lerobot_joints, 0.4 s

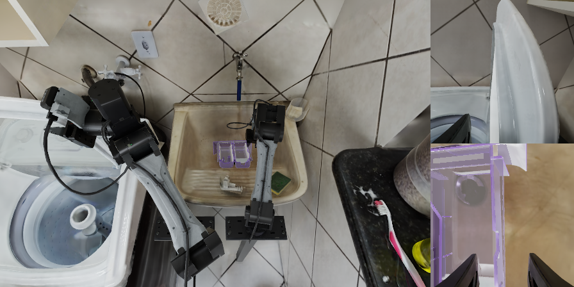R joints -9 157 108 -43 -9 -5, 453 -167 -503, -3 17 -99, -7 -98 -17, 40. L joints 34 51 71 -24 -49 -18, 136 368 114, 12 99 -5, 96 -10 24, 46. Camera -186 -6 511, 54 2 -84, 0 -100 -3
{"right_j1.pos": -9.1, "right_j2.pos": 157.5, "right_j3.pos": 107.5, "right_j4.pos": -43.1, "right_j5.pos": -9.2, "right_j6.pos": -5.4, "right_grip.pos": 41, "left_j1.pos": 33.5, "left_j2.pos": 51.3, "left_j3.pos": 70.7, "left_j4.pos": -24.4, "left_j5.pos": -49.5, "left_j6.pos": -17.9, "left_grip.pos": 47}

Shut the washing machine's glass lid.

{"right_j1.pos": -8.7, "right_j2.pos": 158.8, "right_j3.pos": 109.0, "right_j4.pos": -44.5, "right_j5.pos": -10.4, "right_j6.pos": -4.9, "right_grip.pos": 40, "left_j1.pos": 70.0, "left_j2.pos": 38.3, "left_j3.pos": 62.7, "left_j4.pos": -29.0, "left_j5.pos": -20.5, "left_j6.pos": -37.8, "left_grip.pos": 46}
